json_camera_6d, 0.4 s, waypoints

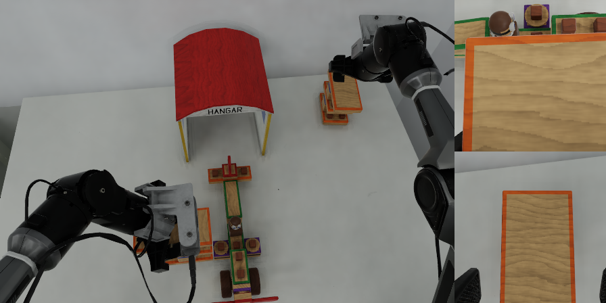R 282 -168 793, 2 3 100, 100 2 -2, 74. L -77 142 619, 48 40 78, 12 85 -51, 63. Camera 772, 0 -51 -86
{"right": {"position": [0.282, -0.168, 0.793], "rotation": [0.023, -0.999, 0.027, 1.000, 0.022, -0.017], "gripper": 0.074}, "left": {"position": [-0.077, 0.142, 0.619], "rotation": [0.871, -0.337, -0.357, 0.122, 0.853, -0.507], "gripper": 0.063}}

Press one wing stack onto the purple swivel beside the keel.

{"right": {"position": [0.282, -0.168, 0.793], "rotation": [0.023, -0.999, 0.029, 1.000, 0.023, -0.017], "gripper": 0.075}, "left": {"position": [-0.068, 0.151, 0.617], "rotation": [0.863, -0.344, -0.370, 0.103, 0.836, -0.538], "gripper": 0.023}}
